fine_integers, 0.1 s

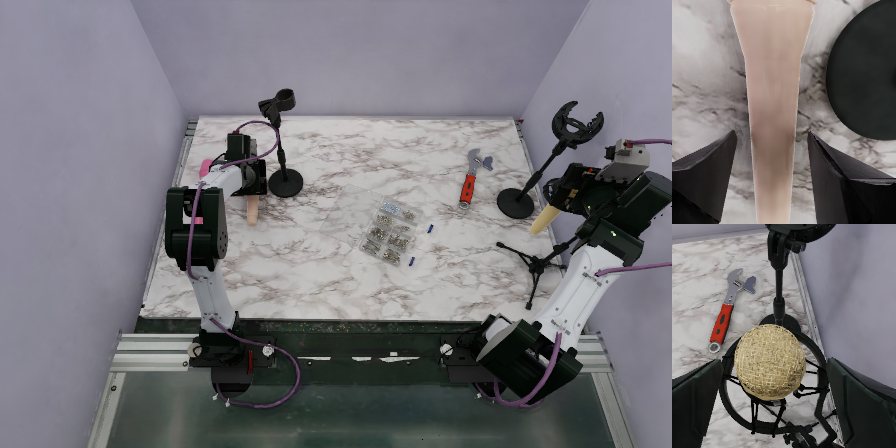R 283 -464 300, 94 -18 -30, -18 -98 3, 78. L 459 304 32, 56 4 -83, 6 -100 0, 54. Camera -186 60 936, 51 -1 -86, 0 -100 1
28302,-46427,30005,24256,-1990,17750,7839,45925,30362,3164,-29824,-850,-9117,5406

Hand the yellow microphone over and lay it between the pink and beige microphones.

28566,-46420,30321,24176,-1888,17792,7440,46805,30353,6088,-29617,-833,-9847,5492
